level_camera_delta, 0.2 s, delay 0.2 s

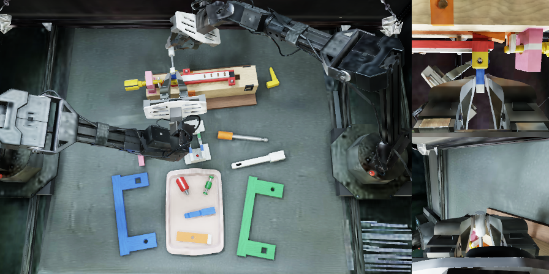R -80 871 476, -71 70 0, 70 71 9, 14. L -73 854 381, -10 32 94, -99 1 -11, 10. Camera 993, 1 97 25, 100 -1 0

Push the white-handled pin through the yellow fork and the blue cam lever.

R500507499499501499486 L500500500500500500490
